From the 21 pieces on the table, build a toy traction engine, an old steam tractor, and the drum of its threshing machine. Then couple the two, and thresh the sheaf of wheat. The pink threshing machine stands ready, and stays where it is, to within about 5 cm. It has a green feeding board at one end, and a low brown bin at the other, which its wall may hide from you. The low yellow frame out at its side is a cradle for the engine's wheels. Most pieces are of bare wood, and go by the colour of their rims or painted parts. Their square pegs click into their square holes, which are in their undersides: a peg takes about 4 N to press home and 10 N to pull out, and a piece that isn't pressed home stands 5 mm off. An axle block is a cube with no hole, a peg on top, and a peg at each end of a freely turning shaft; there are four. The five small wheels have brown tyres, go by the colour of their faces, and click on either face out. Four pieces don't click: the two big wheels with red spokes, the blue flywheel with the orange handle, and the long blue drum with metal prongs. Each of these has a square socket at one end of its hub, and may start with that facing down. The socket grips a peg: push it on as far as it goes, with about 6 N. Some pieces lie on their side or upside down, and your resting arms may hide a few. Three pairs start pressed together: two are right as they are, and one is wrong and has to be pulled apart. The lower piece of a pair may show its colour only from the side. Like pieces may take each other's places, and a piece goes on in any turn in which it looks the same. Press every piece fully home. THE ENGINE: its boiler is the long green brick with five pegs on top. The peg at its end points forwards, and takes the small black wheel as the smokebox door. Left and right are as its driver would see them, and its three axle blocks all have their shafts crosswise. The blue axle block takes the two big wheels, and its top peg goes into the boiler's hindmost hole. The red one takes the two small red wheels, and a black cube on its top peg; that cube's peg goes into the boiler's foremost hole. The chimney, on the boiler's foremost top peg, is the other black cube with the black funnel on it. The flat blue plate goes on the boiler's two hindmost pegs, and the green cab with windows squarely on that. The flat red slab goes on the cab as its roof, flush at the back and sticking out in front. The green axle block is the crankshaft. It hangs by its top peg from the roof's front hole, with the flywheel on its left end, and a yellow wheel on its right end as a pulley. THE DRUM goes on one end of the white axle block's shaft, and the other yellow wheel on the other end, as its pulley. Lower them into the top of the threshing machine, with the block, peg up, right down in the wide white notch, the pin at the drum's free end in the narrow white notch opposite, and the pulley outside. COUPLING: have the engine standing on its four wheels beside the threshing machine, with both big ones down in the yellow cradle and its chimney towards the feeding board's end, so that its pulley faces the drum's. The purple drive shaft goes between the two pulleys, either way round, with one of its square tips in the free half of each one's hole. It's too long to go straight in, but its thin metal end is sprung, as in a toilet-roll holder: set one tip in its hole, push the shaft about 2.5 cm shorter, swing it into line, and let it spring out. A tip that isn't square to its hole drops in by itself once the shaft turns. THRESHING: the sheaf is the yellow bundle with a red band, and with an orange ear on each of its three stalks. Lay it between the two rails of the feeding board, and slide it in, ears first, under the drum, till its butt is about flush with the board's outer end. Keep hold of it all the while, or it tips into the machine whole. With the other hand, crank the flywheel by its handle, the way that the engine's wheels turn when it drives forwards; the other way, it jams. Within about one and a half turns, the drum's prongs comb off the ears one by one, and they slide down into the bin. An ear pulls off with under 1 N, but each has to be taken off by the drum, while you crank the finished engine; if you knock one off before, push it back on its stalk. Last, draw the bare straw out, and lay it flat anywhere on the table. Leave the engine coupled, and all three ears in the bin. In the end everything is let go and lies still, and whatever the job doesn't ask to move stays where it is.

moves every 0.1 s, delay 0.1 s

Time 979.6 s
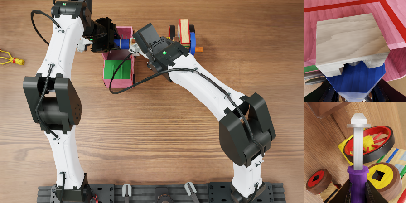C571 R509692360510579560545443568015 L471695369549586516503479598034

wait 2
R498501499
R497502499499498500490
R497504498
R497505498499497499490
R497506498
R497506499
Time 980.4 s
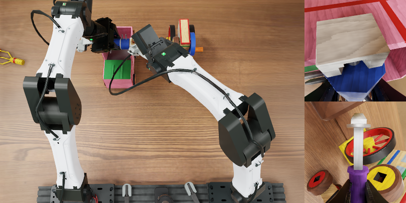C571 R508693359510579560544442569015 L471695369549586516503479598034

R498505500499498500490
R499506501
R499507501498498500490
R499507501498497500490
R499506501
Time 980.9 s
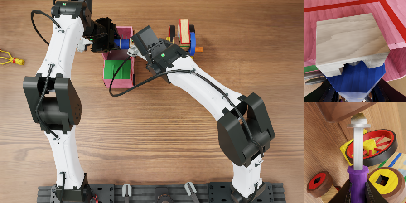C571 R507694360509579561542441569015 L471695369549586516503479598034

R500505500
R500504500
R500504500
R500503500
R499503500
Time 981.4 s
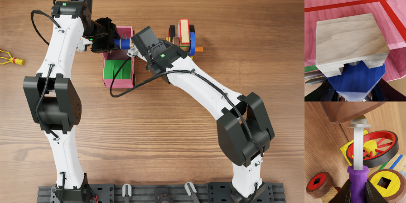C571 R507694360509579561540441570015 L471695369549586516503479598034

R499503499
R499502499
hold
hold
hold
R500500501500501501490
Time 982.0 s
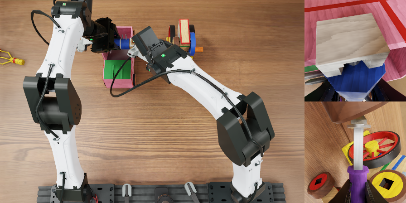C571 R507695360508580560541442571015 L471695369549586516503479598034

R502499501500502501490
R501499501
R501499501
R500498502
R500498503500501501490
R498498504
R497498505500500501490
R496497506501499501490
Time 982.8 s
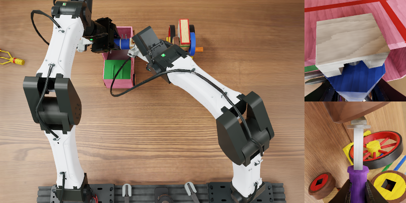C571 R507696359508580559541444572015 L471695369549586516503479598034

R495492507
R493488509503498501490
R491488511503497501490
R489487512503497501490
R488486512503497501490
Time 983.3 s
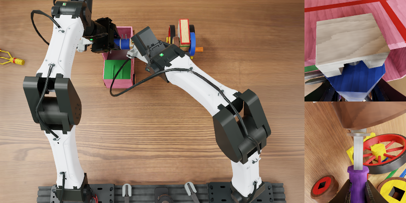C571 R506698360507581558539445574015 L471695369549586516503479598034

R490486510503498501490
R490486509503498501490
R490486509503499501490
R491486508504499501490
R492486508504499501490
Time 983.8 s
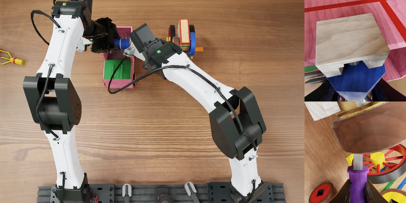C571 R503698362505582557537445575015 L471695369549586516503479598034

R492485508504499501490
R492486507504499501490
R493485506504499501490
R493485506503499501490
R493485506503500501490
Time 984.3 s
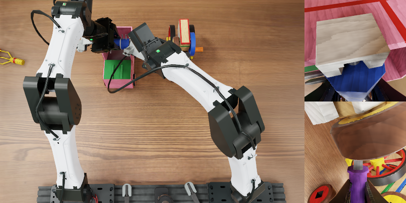C571 R503698363504582557536445575015 L471695369549586516503479598034

R493485506504500502490
R495487504503500502490
R496491501
R497491501
R498494500
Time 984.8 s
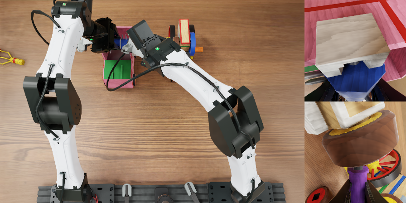C571 R501696364503581559537444575015 L471695369549586516503479598034

R498496499
R499497499
R499498499
R500498499
R500498499
R500498499
R500498499
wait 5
R501498501
R503497502501498501490
R503497503501496501490
R503498503501494500490
R506502502499493499490
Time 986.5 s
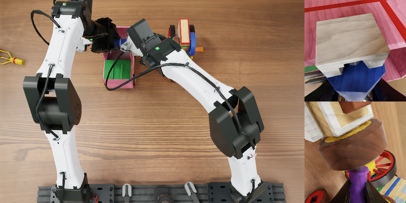C571 R500694365502579561536443574015 L471695369549586516503479598034

R507502502499492499490
R507502502499491500490
R507502503499490500490
R507502503499490500490
R507502502499489499490
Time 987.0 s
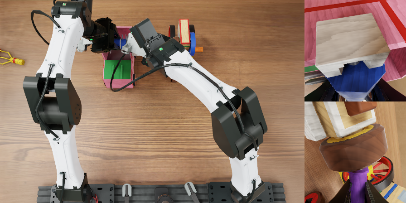C571 R500694366496579561529442576015 L471695369549586516503479598034

R507502502499489499490
R507502502499489499490
R507502503499489500490
R506502503499489500490
R506502502499489500490
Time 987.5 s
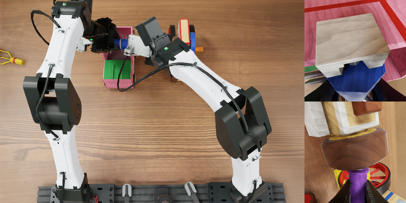C571 R500694367489579560519442579015 L471695369549586516503479598034

R507502502499490500490
R507502502499490500490
R507502502499491500490
R507502502499491500490
R507502502499492500490
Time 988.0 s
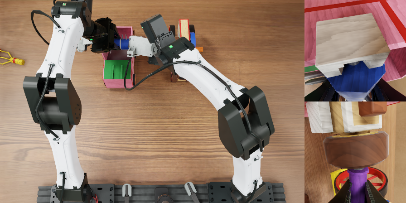C571 R500694368483579558510442581015 L471695369549586516503479598034

R507503502499493500490
R507502502500494500490
R507502502500495501490
R507503501499497501490
R507503501
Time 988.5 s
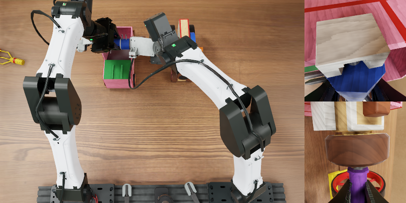C571 R500694369479579557504442582015 L471695369549586516503479598034

R507503501
R507503501
R507502501
R505502501
R503502501
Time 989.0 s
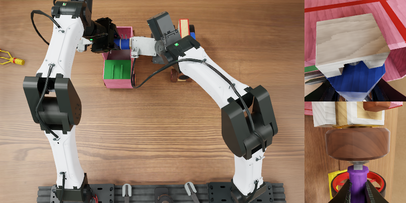C571 R500694369477579556503443582015 L471695369549586516503479598034

R503502500
R502502500
R502502500
R501502500
R501502500
R501502500
hold
R501502500
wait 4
R501502500
R502502500500501499490
R503502500
R504501500
R505501500
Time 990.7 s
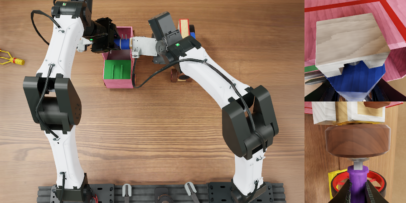C571 R501695369477579556503443582015 L471695369549586516503479598034

R505501500
R504501500
R503501500
R503501500
R503501500
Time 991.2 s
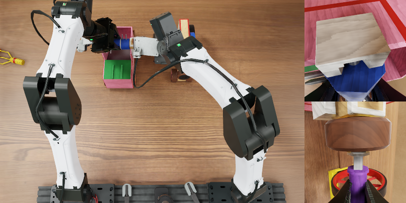C571 R502695369477579556504443582015 L471695369549586516503479598034

R503501500
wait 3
R502500501
R503501501
R503501501
R503501501
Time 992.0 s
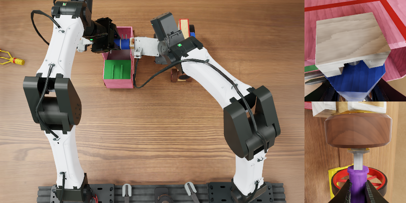C571 R503695369477579556504443582015 L471695369549586516503479598034

R503501501
R503501501
R503501501
R502501501
R502501501
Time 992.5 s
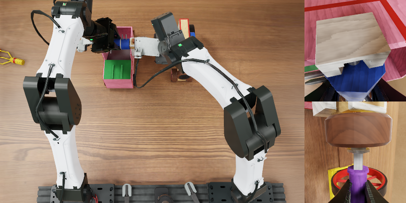C571 R503695369477579556503443582015 L471695369549586516503479598034

R502500501
R502501501
R502500501
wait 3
R502500500500501499519
R501500501500501499519
R501500501500501499515
R495499498
R492499497
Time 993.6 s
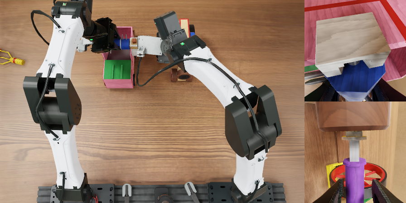C571 R505695370479580557504443582033 L471695369549586516503479598034

R493499498
R494495495
R494491491
R494487489
R496482488
R498478488
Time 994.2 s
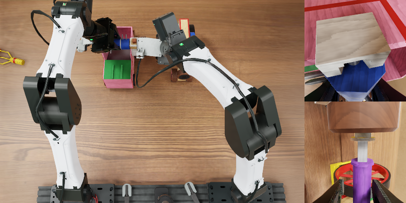C571 R505695368480581555503444583033 L471695369549586516503479598034

R500478487
R500480487
R500483486
R500483487
R500483486
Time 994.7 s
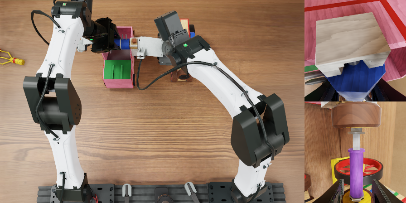C571 R506688364479580556504443582033 L471695369549586516503479598034

R499487490
R498491493
R497495495
R497497495
R497497495
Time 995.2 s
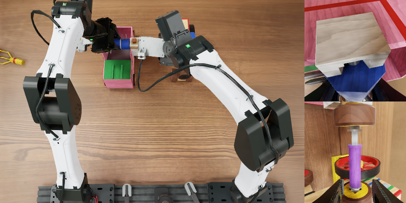C571 R507685363479580556504443582033 L471695369549586516503479598034

R498496495
R499496497
R500497499
hold
hold
